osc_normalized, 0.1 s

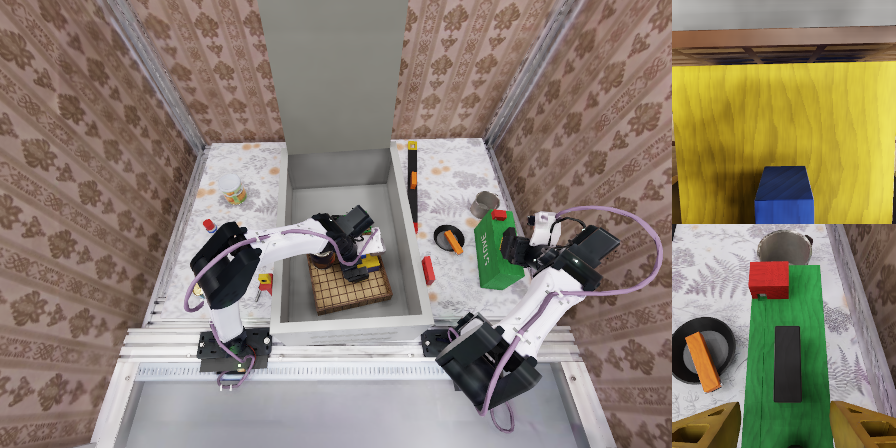R 214 -441 177, 70 -8 -71, -12 -99 -1, 44. L 229 -38 45, 8 -34 -94, -98 -22 0, 92. Camera -108 3 845, 50 3 -87, 0 -100 -3

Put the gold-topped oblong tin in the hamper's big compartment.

[0.000, 0.000, 0.000, 0.000, 0.000, 0.000, 0.06, 0.004, -0.002, 0.055, 0.000, 0.000, 0.000, -1.00]
